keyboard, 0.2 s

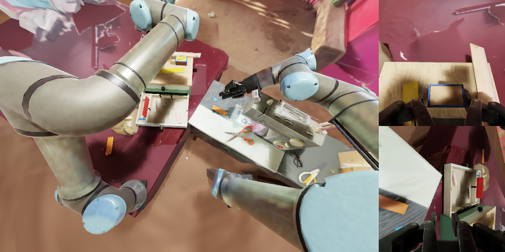R 191 494 328, -70 71 4, -71 -71 4, 30. L -235 493 582, -50 86 2, 5 0 100, 62. Camera 680, 2 95 30, 100 -2 0

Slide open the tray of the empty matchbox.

L> d1 s1 i1 j11 x1
